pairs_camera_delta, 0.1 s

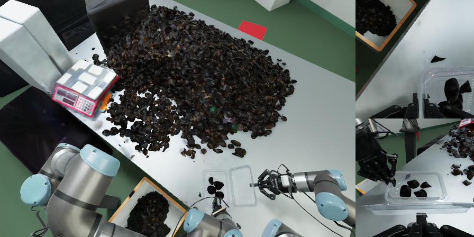R 346 307 850, -76 27 59, 3 -89 45, 1. L 176 416 883, 1 8 100, 1 -100 8, 9. Camera 1018, 0 -45 -89

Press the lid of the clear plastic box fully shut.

R: position x=-27 y=-8 z=-14 rotation rx=+0.0 ry=-0.1 rz=+0.2 grip=-1 | L: position x=-1 y=+5 z=+11 rotation rx=+0.0 ry=-0.1 rz=+0.0 grip=-9
